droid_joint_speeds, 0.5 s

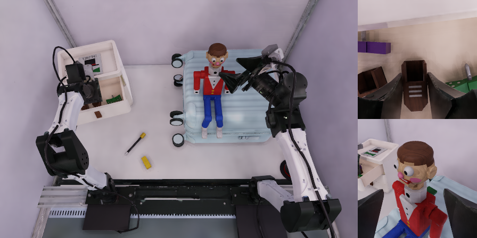R joints 4 58 62 10 -38 9, 314 -173 451, 71 68 20, 69 -72 0, 84. L joints 12 90 76 -37 -1 1, 390 389 191, 63 14 -76, 20 -98 -1, 31. Camera -198 -24 971, 52 4 -85, 1 -100 -4

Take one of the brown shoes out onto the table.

[0.00, 0.00, 0.00, 0.00, 0.00, 0.00, 0.00, -0.03, -0.09, 0.43, -0.53, -0.01, -0.06, 1.00]
